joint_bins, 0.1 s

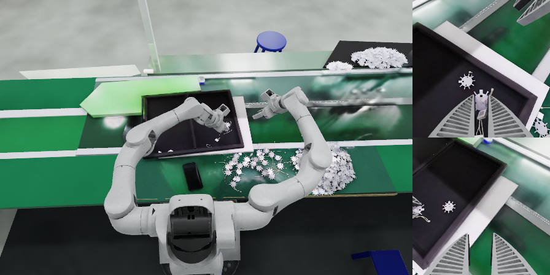R joints 4 -67 -67 -81 37 -55 55, 646 -365 155, 38 32 -87, 65 -76 0, 38. L joints -9 8 81 -70 -97 61 23, 598 -181 104, 33 -39 -86, -76 -65 0, 21. Camera -185 -37 1273, 52 -2 -85, -4 -100 0

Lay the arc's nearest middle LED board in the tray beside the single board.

128 128 128 128 128 128 128 83 128 126 127 134 127 128 129 31
